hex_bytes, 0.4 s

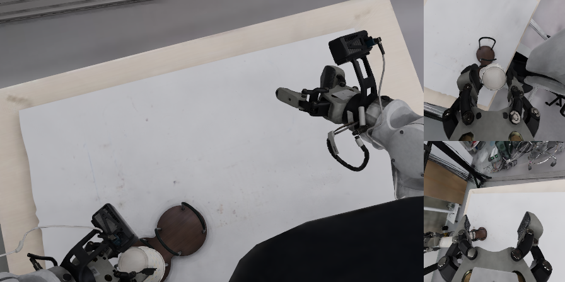R 151 870 277, -66 52 54, 75 53 41, 109. L -127 904 -16, 58 75 30, 66 -22 -72, 56. Camera 1151, 0 98 20, 100 0 0

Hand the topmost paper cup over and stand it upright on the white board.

74475886795C7BF99123F94076A85D7368AC4AB8F4
